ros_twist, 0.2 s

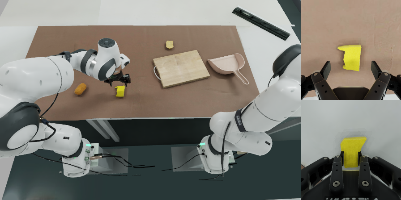R 294 -882 28, 1 1 -100, -64 -77 -1, 31. L 342 162 65, -2 0 -100, -4 -100 0, 87. Camera -168 -1 920, 43 -3 -90, -2 -100 2

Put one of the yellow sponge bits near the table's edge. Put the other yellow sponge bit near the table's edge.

right_twist: {linear: {x: 0.024, y: 0.111, z: 0.185}, angular: {x: 0.02, y: -0.01, z: 0.07}}
right_gripper: {position: 0.000}
left_twist: {linear: {x: 0.000, y: 0.000, z: 0.000}, angular: {x: 0.00, y: 0.00, z: 0.00}}
left_gripper: {position: 0.088}
